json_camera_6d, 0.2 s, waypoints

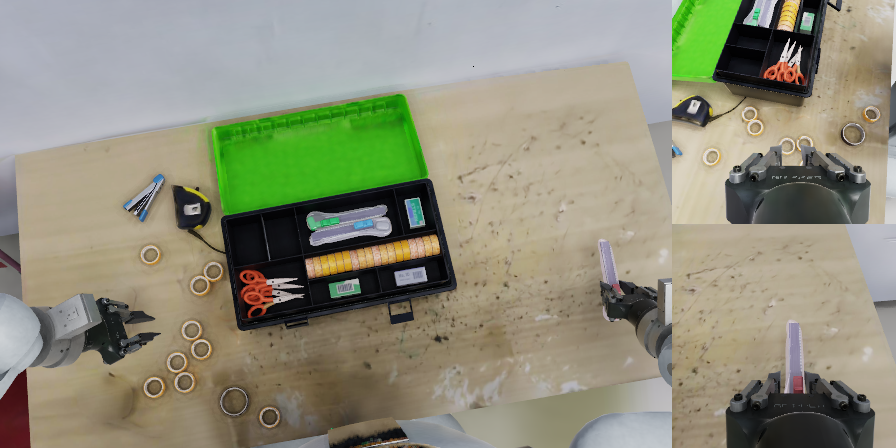R 465 101 1278, -4 -27 96, 100 -7 2, 28. L -281 158 1163, 42 7 91, 39 89 -24, 23. Camera 1340, 0 -27 -96
{"right": {"position": [0.465, 0.101, 1.278], "rotation": [-0.064, -0.959, -0.276, 0.997, -0.072, 0.019], "gripper": 0.028}, "left": {"position": [-0.281, 0.158, 1.163], "rotation": [0.822, -0.453, -0.346, 0.387, 0.889, -0.245], "gripper": 0.023}}

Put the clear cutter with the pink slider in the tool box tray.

{"right": {"position": [0.464, 0.099, 1.277], "rotation": [-0.066, -0.957, -0.282, 0.997, -0.074, 0.018], "gripper": 0.012}, "left": {"position": [-0.281, 0.158, 1.163], "rotation": [0.821, -0.454, -0.346, 0.387, 0.889, -0.246], "gripper": 0.022}}
